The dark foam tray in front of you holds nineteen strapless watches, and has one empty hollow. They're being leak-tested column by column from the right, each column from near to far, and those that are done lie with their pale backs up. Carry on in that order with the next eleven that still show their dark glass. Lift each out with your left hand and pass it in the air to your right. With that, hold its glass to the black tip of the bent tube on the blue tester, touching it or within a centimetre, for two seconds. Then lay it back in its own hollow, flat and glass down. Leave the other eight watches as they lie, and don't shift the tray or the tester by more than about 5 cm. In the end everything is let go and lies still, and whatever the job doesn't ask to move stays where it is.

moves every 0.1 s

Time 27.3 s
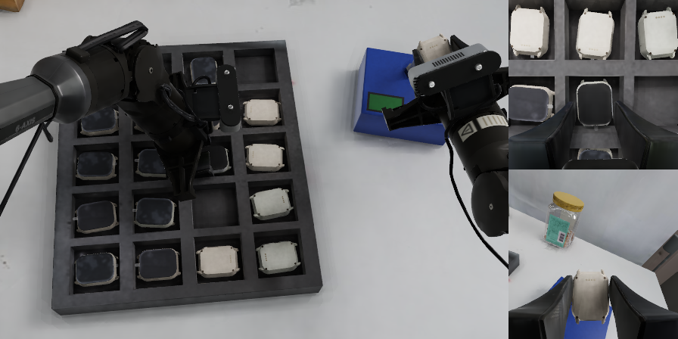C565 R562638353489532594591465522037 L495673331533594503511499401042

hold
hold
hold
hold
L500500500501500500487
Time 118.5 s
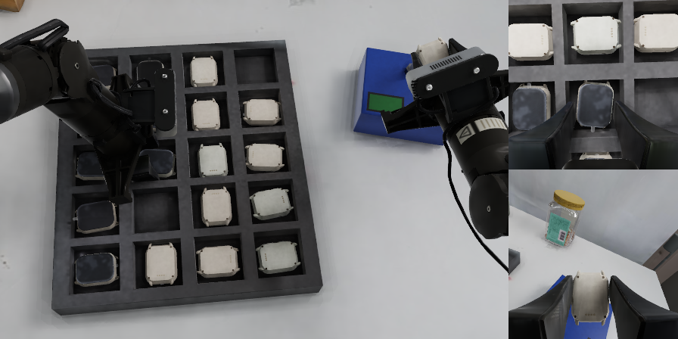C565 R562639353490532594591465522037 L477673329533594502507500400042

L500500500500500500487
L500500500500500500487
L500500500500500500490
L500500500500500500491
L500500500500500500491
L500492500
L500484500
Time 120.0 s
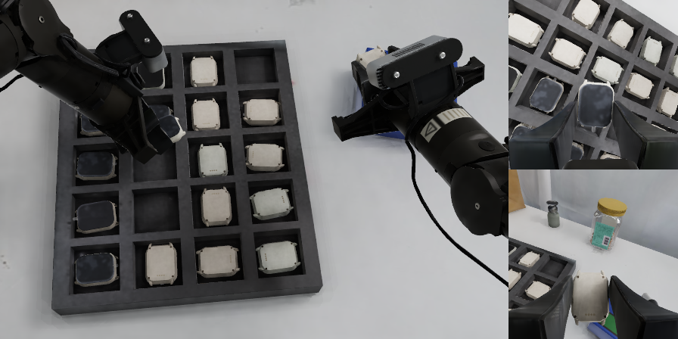C565 R538635345467545583590489542037 L481657333548587504553474420038

R419509480476481501490 L507475523479452479490
R418515474476478495490 L506475525478452479490
R419520465473482494490 L503475527476453478490
R420522458470486494490 L501475529476454477490
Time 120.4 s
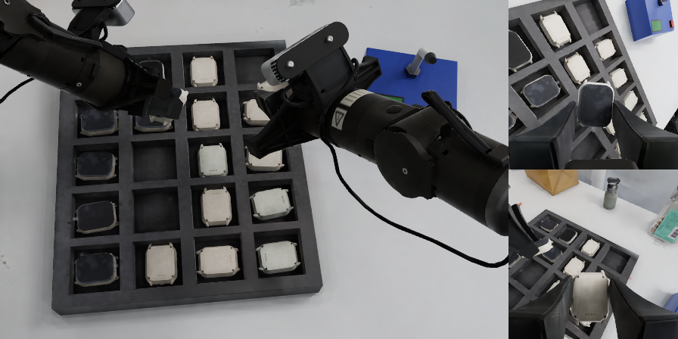C565 R510640337453566558578501562037 L483651340563577512575443467038

R429526455467500492490 L499475529477458478490
R438528454467511489490 L497476529478461479490
R450528460474526487490 L497481523483471483490
R459528466483536485490 L497484519488479488490
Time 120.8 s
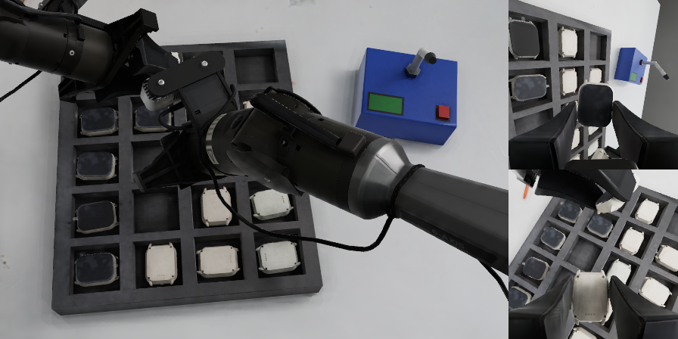C565 R488650322467587537586512550037 L483645347571567522566426513038

R468529476495541488490 L498489512494488493490
R475529484504543491490 L498492508498494497490
R488528493506530495490 L498494506501497498490
R498526499505517497490 L497495506
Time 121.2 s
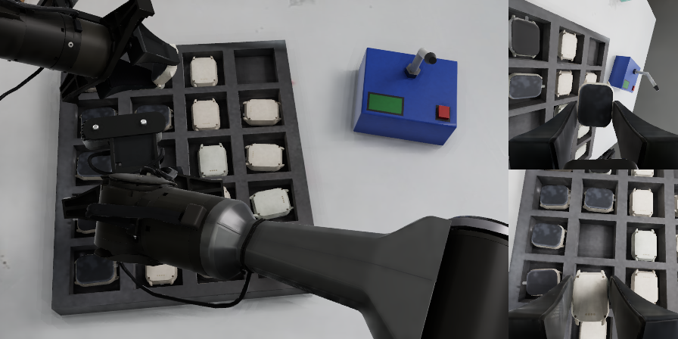C565 R478661315491589545599503514037 L483644349572565524562424521038

R504514503503507498490 L497495506
R504504503502503499490 L497495505
R502499501 L498496504
R502498500 L499496503
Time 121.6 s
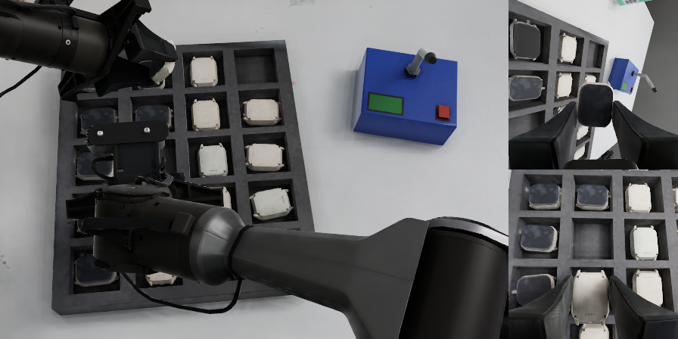C565 R479664316493588547599502510037 L482644350572565526561424521038

R502498500 L500497502
R502498499 L500497501
R502498499 L500498501
R502498500
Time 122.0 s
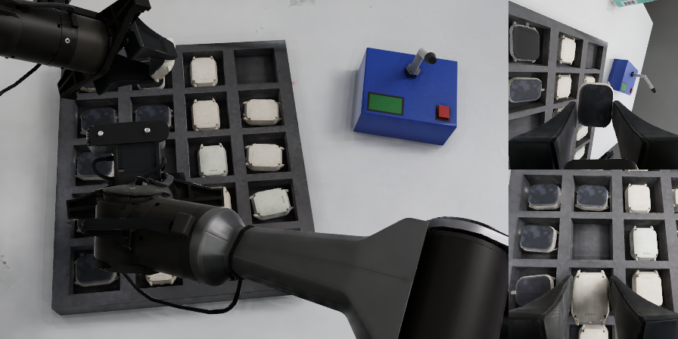C565 R479664316493588548599502510037 L482643350572564526561423520038

R502498500
R501498500
R500498500
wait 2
R499503499
R498508498501500500490
R498513498
R498518499
R498520500
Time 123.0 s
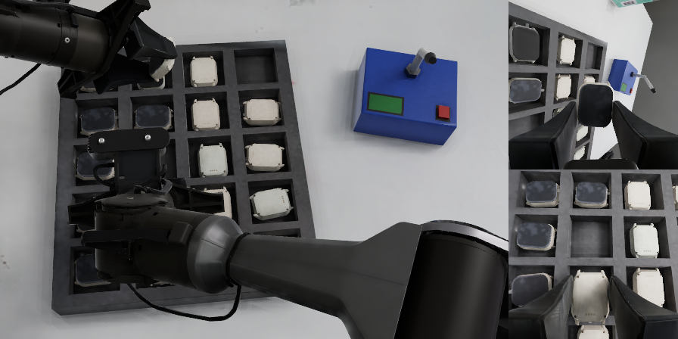C565 R479666316494587549600501510037 L482643350572564526561423520038

R498520499
R498518500
R498516500
R498513500
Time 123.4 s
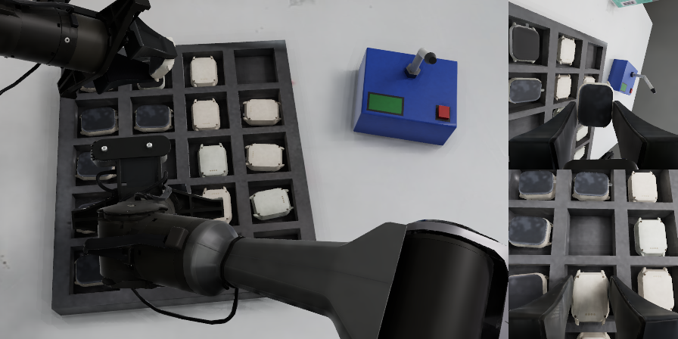C565 R479670316494587549600501510037 L482643350572564526561423520038

R498512500
R498510500
R498509499
R499508499499500499514
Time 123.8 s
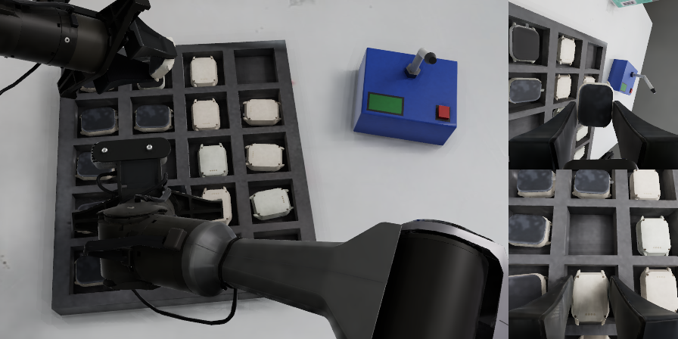C565 R479671316494587549600501510039 L482643350572564526561423520038

R499507499499500499505
R499507500
R498506500
R498505499
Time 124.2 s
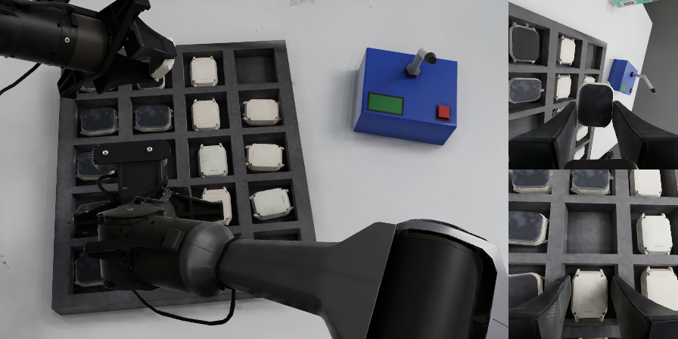C565 R479673316495587549600500510042 L482643350572564526561423520038

R498502500
R498500500
hold
hold
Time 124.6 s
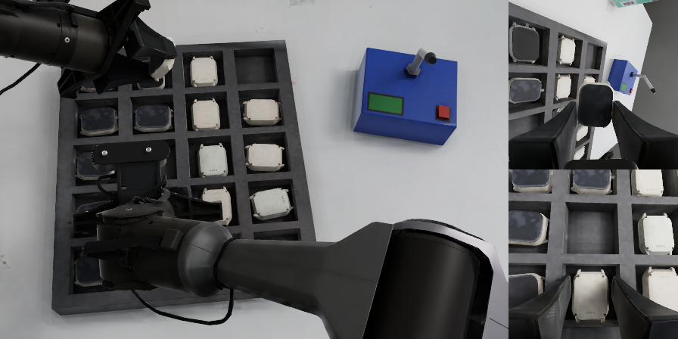C565 R479673316495587549600500510042 L482643350572564526561423520038

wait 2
R499492500
R499485499
R500471500
R499458500
R516457503494505502500
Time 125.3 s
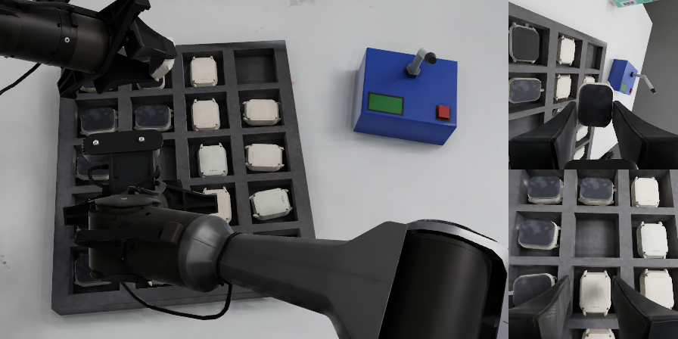C565 R477665316493588548599502510042 L482643350572564526561423520038

R535465506488511501500
R558480507476519503512
R571491505468524505512
R570493497464526512506
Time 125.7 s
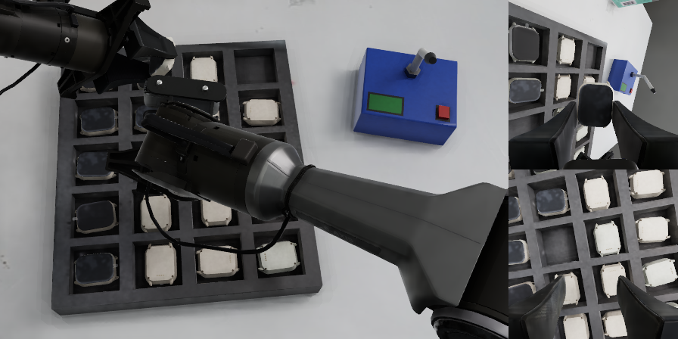C565 R493658319495597526599509487052 L482643350572564526561423520038

R564493489463526517500
R548484486465525525500
R536477486468525530500
R525466493475525536500 L506497498496498497490
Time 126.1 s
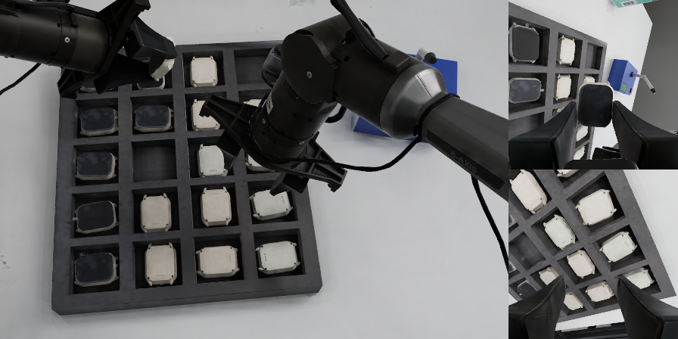C565 R510653317470595494584523451052 L482643350572564526561423521038

R518459499480525539500 L513493497493496494490
R515452510487526541500 L529483491484491486490
R515446517492527542500 L544475486476488479490
R518443526498528541500 L556466479467486472490
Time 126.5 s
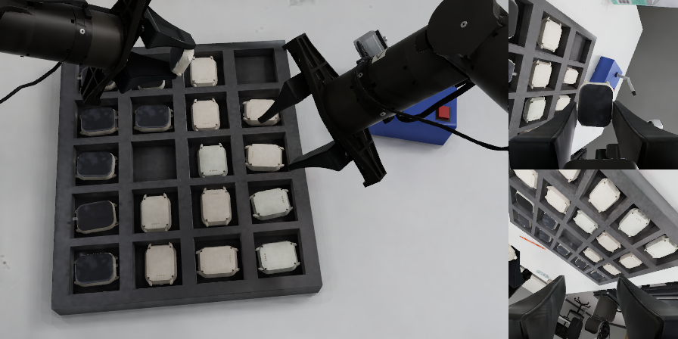C565 R515639322430572499547545424052 L490638349578557525545420540038

R522441533503529540500 L560460476462485469490
R518448536506527535500 L556459475461487470490
R513456537508525530500 L551460475461489472490
R500475527506516518500 L538470480470493479490
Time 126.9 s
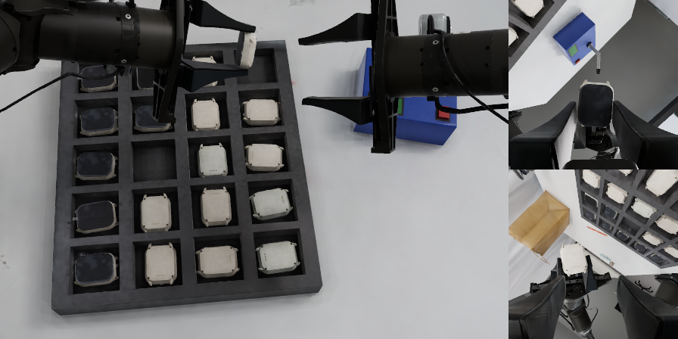C565 R520624335413542527503558419052 L508626343590538520511435575038

R491491518504509509500 L527478485478496485490
R491498507502503504500 L515488490487499492490
R494502501 L508494493493501496490
R497502499 L504497494497501498490
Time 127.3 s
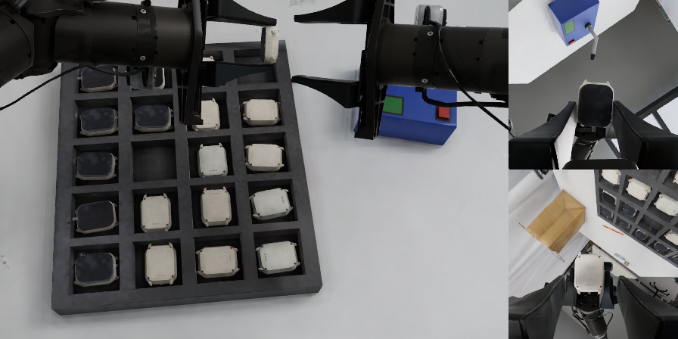C565 R517622338413536532496561421052 L512622341593532519502445583038

R499502499 L504499495
R500502499 L504499495
R500502499 L504500494
R499502498 L503501495
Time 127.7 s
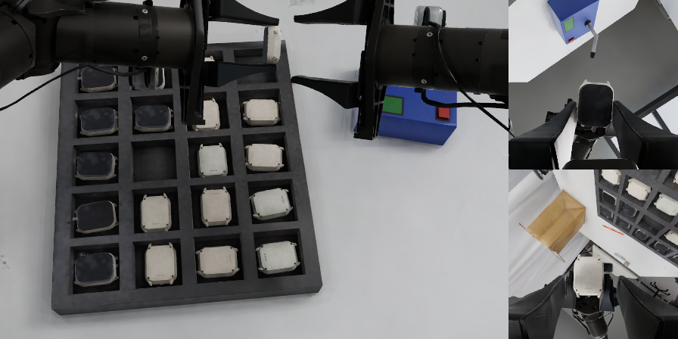C565 R517622338413536532496561421052 L513621341593532519502445584038

R499501498 L502501496
L500501498
hold
hold
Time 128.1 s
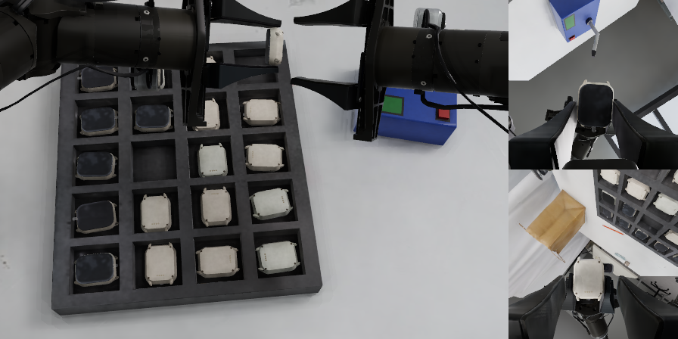C565 R517622338413536532495561421052 L513621340593531518502445584038

hold
hold
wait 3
R492504505
R485509510
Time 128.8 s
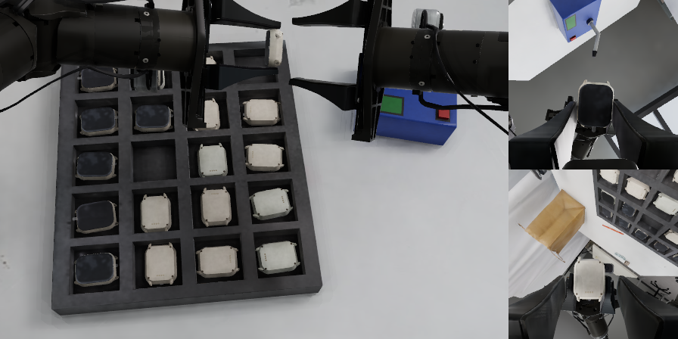C565 R516623338412536532496560420052 L513622340593532518502446584038

R484509511
R487505511
R493500509
R497498507
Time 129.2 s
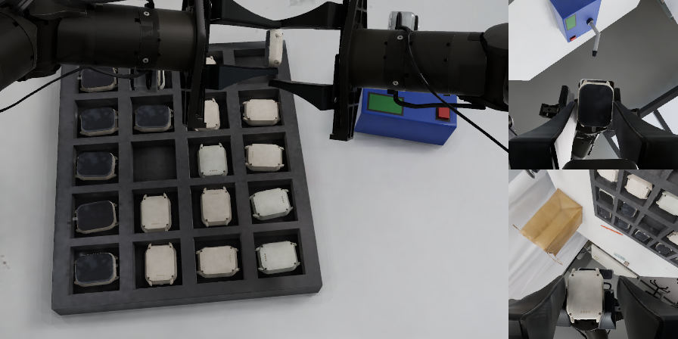C565 R512626340412536531496559420052 L513622340593532518502446584038

R499498505
R500498505
R500498505
R500498504
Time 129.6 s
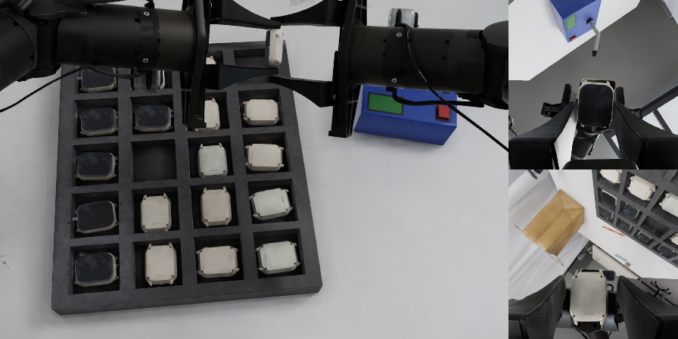C565 R512626341412536532496560420052 L513622340593532518502446584038

R500499502501500499495
R500499501500500499495
hold
hold
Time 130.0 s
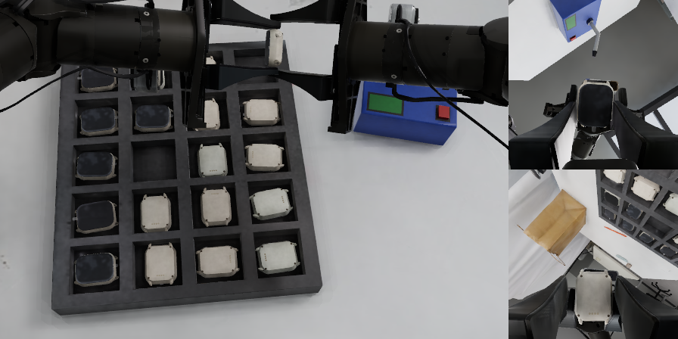C565 R512625342413536533495561421048 L513622340593532518502446584038

R500502499
R500502499
R500501499500500499480
R501501499500500500480
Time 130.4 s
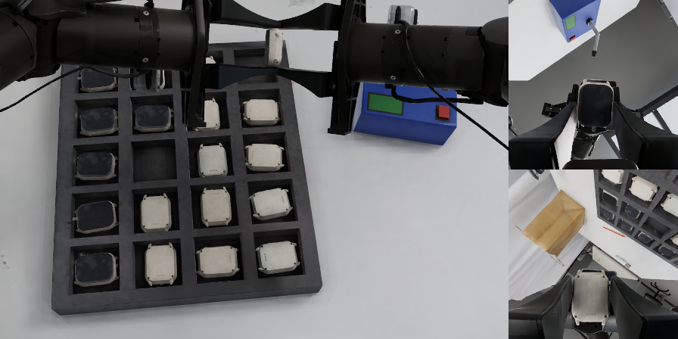C565 R511626341413537532496560420038 L513621340593531518502446584038

R501500500500500500490
R500500500500500500492
R500500499500500500492
R500500499500500500492
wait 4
L500500500500501500514
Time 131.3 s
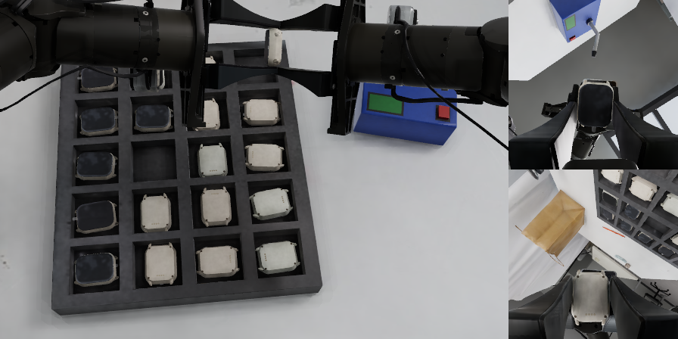C565 R511626341413537532496560420037 L513621340593531518502446584040

L500500500500501500512
R507497497 L493498499500500500507
R514494495 L485496499
R526501489506498492490 L476499496507504505500
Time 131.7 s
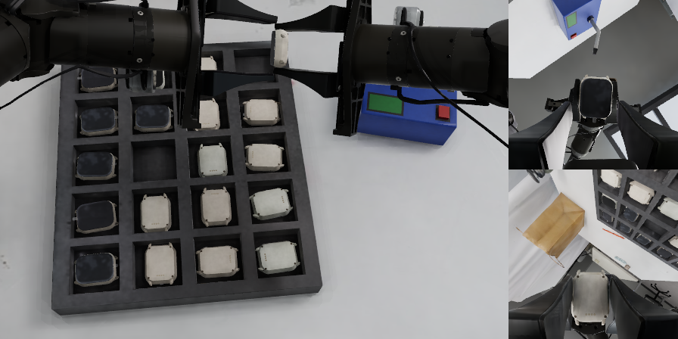C565 R514626341414538533496561421037 L511620339594531517503445584049

R534507484511496485490 L470504495514507509500
R538523482519493473490 L473516495527515515500
R540535484525491464490 L477526496537521520500
R542540490529489458490 L480532499542527523500
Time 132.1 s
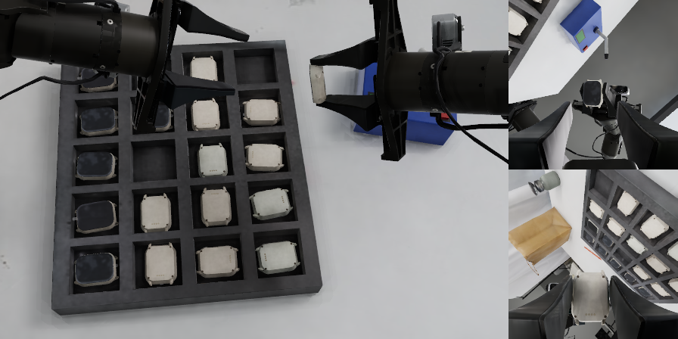C565 R526634335424555535523573435037 L503624336590542511527427562049

R544539496530488456490 L482533503544529523500
R544532501531486455490 L481535506543532523492
R544526503531484455490 L479536507543533523492
R541518506530482455490 L477536509541535522500
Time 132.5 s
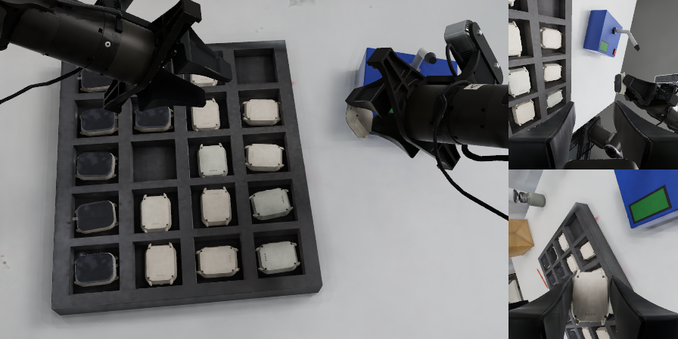C565 R541645335450573547566567467037 L498635336579561504560421508042

R540512508530480456490 L476536512540536522500
R538504511531481456490 L475535514538538521500
R536497514532481456490 L474535515537540521500
R537482520537493462490 L473534517535542521500
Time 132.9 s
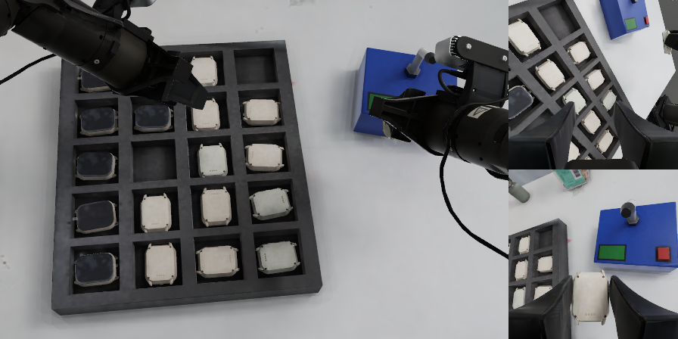C565 R554648338474573563594533501037 L490646338564577500566445450042

R539469525542503468490 L473533518533543521500
R528462524544497465490 L472532521531544521500
R517460522541487458490 L472532522530545521500
R505471521531484461490 L474534522526544519500
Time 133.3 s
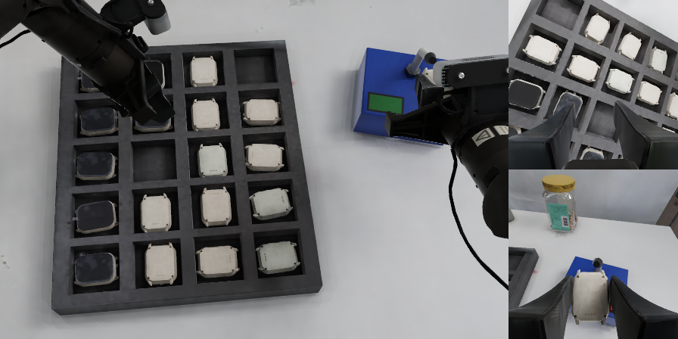C565 R562639345492546589598489515037 L480656342545589499538480410042

R496484522523485469490 L476536521523542518500
R496500521513491482490 L485534517516528512500
R500508519507495491490 L493531512510515506500
R502506513504498497490 L499520508505505502500
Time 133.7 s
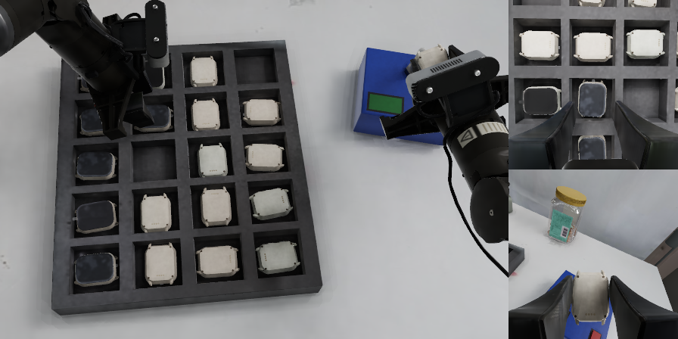C565 R561639351490536593591466523037 L475666346534594502510498401042

R502501508503500499490 L500513504
R501496505503500500490 L500507503
R501495504 L500505502
R501495504 L500505502
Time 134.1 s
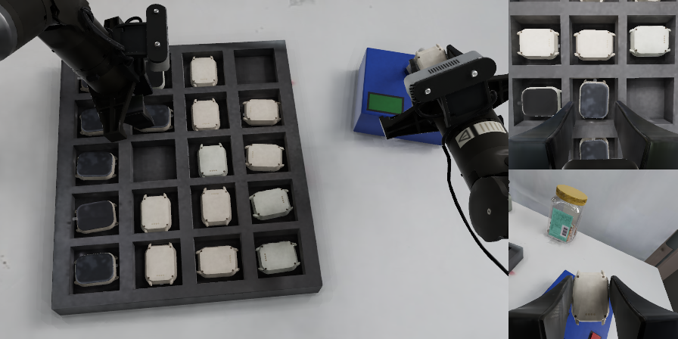C565 R561640351490535593591465523037 L475667346534594502510499400042

R501495504 L500505502
R501496504 L500505501
R501497503 L500504500
R501498502
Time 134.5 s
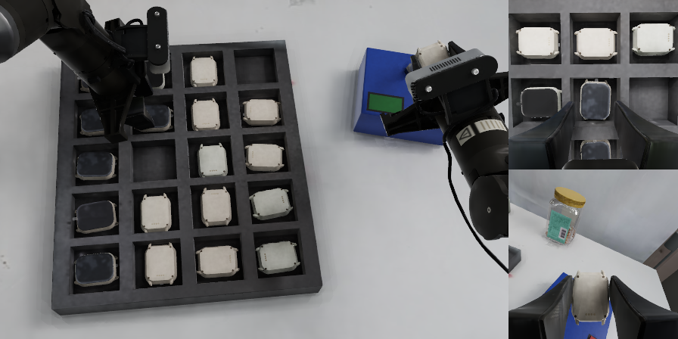C565 R562639352490534594591465522037 L475668346533594503509500400042

hold
hold
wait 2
L501501499
L501503499
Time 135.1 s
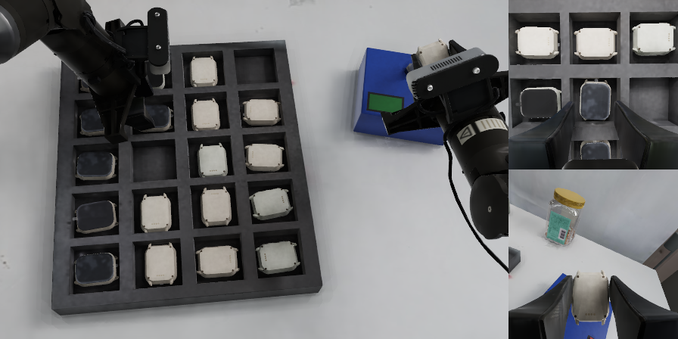C565 R562639352490533594591465522037 L475669346533594503509500400042

L501504499
L501505500
L501505500
L501504500
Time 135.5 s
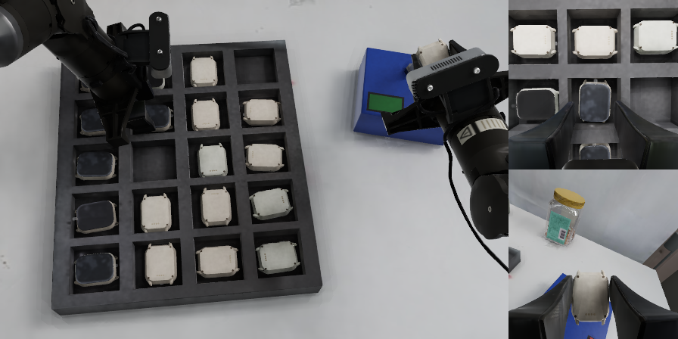C565 R562639352490533594591465522037 L475670346533594503509500400042

L500505500
L501505500
L501505500
L501505501
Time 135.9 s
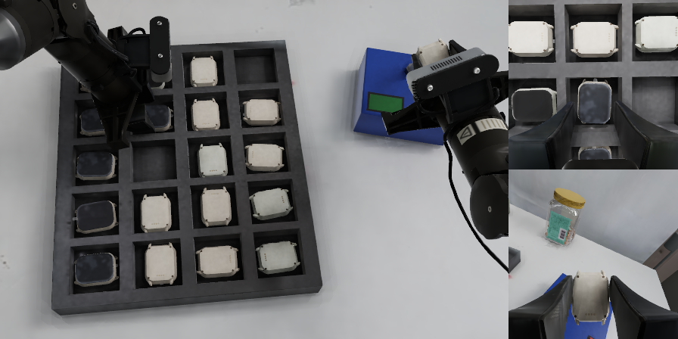C565 R562639352490533594591465522037 L475672346533594503509500400042

L501505501
L501504500
L501503500
hold
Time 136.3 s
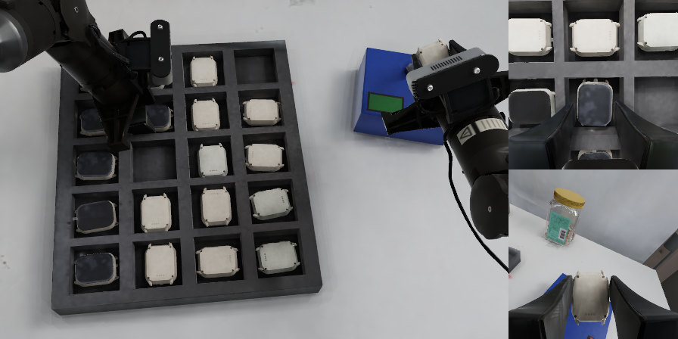C565 R562639352490533594591465522037 L475674346533594503509500400042

hold
hold
hold
hold
hold
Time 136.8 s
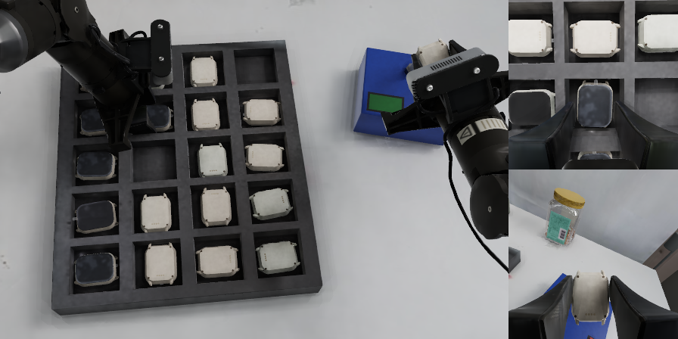C565 R562639352490533594591465522037 L475674346533594503509500400042

hold
hold
L500500500500500501487
L500500500500500501487
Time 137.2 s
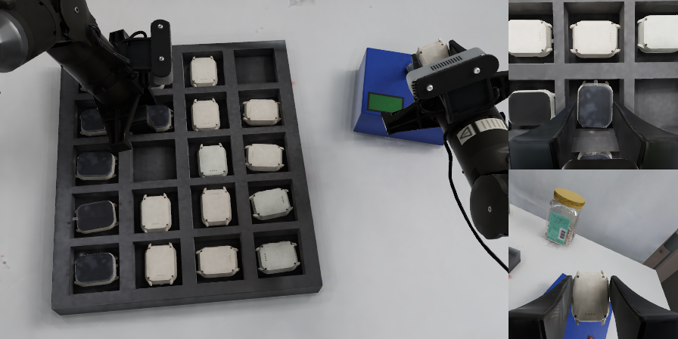C565 R562639352490533594591465522037 L475674346533594503509500400038

L500500500500500501491
L500500500500501501492
L500499500500500500492
R499496496 L500491500
R498492492 L499482500
R488486487498498503490 L500467501
R479482482495496506490 L500453502
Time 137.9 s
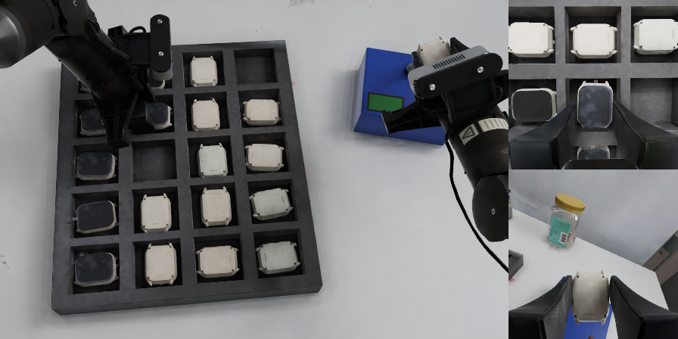C565 R560636351488533594591467523037 L475669346533594502509499400038

R456487487489492513490 L495453501497488495490
R438491493484488517490 L490459499492475490490
R426498496480485515490 L484469498486461484490
R423503496478484511490 L481474499483452480490
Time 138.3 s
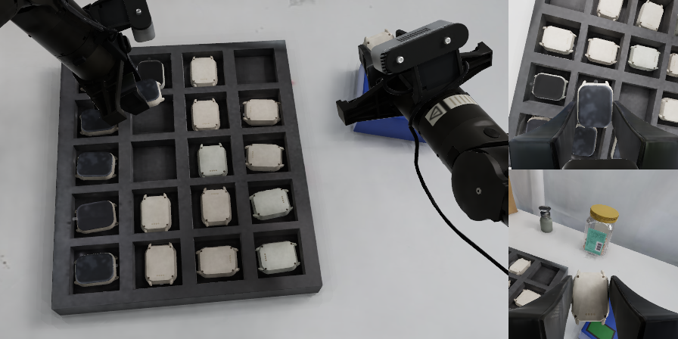C565 R540631350470543585591486539037 L473658346541591504536488408038

R419511491476481502490 L480478499480449478490
R417516486476479496490 L480478501480448477490
R416521478473482495490 L479477504480449476490
R416524473470486495490 L478477506481448476490
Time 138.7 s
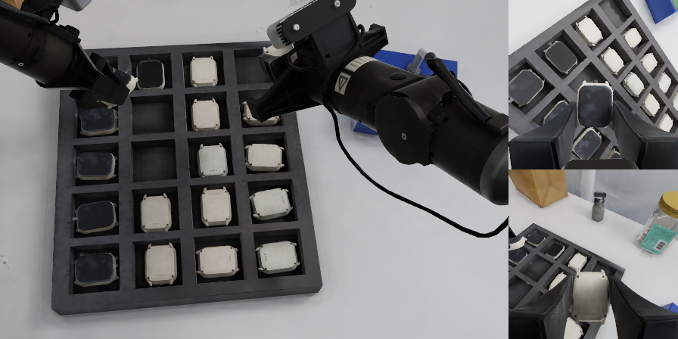C565 R511635347454563563581499559037 L466653346557581512573456448038

R423529470467498494490 L475477508481449475490
R430533468466508492490 L473476509481449475490
R443537471471523489490 L472477509482452475490
R453539474477532486490 L473477509483455475490
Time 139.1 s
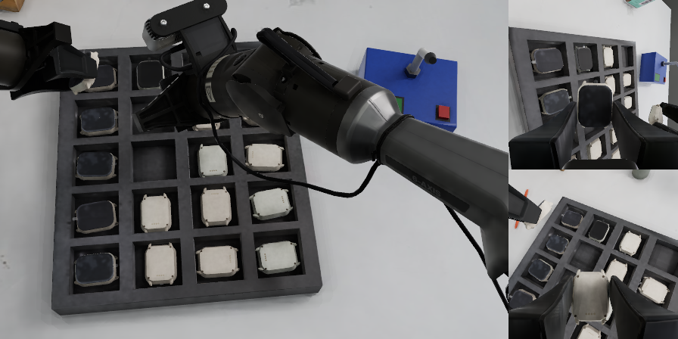C565 R486646338465584542587512548037 L457647348565570530572431504038

R465542481488539487490 L478481507488466480490
R475544487497541489490 L483484506492476485490
R489539492501529492490 L490488505497486492490
R500533496502517495490 L495491503499493496490
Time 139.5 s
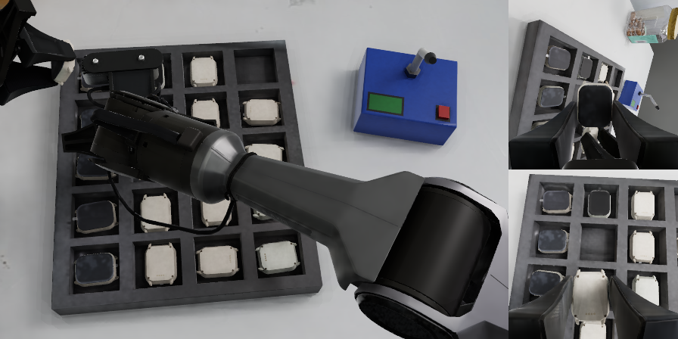C565 R476660333490588546599505513037 L452644350566564540557423529038

R506518499501507497490 L497492502501497498490
R506507500500503498490 L497493502502498498490
R504502498 L497493502
R504501498 L497493502
